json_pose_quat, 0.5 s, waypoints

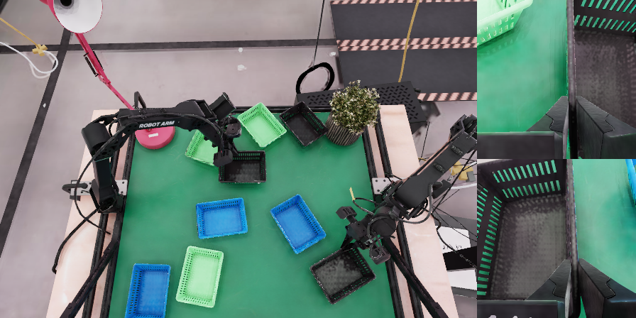R -151 -287 64, -45 53 -72, 87 45 -21, 5. L 160 44 72, -20 -52 -83, -97 0 23, 5. Camera -265 2 1005, 40 3 -92, 0 -100 -3
{"right": {"position": [-0.151, -0.287, 0.064], "rotation": [0.363, -0.513, -0.771, -0.104], "gripper": 0.005}, "left": {"position": [0.160, 0.044, 0.072], "rotation": [0.267, 0.700, -0.654, 0.110], "gripper": 0.005}}

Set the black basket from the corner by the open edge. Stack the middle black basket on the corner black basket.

{"right": {"position": [-0.152, -0.286, 0.085], "rotation": [0.371, -0.510, -0.769, -0.106], "gripper": 0.000}, "left": {"position": [0.161, 0.043, 0.107], "rotation": [0.267, 0.700, -0.653, 0.112], "gripper": 0.000}}
